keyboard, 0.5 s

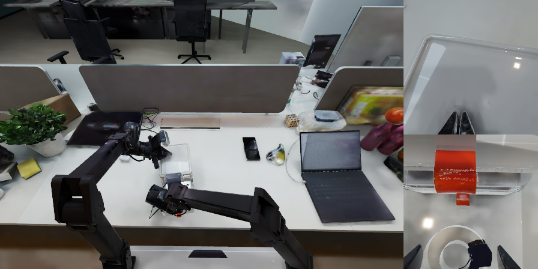R -102 740 322, -6 87 49, 99 -2 15, 63. L -148 651 487, 74 61 27, 33 1 -94, 0. Camera 819, 0 73 68, 100 1 0

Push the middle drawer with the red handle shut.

R> d7 r55 s50 i15 j2
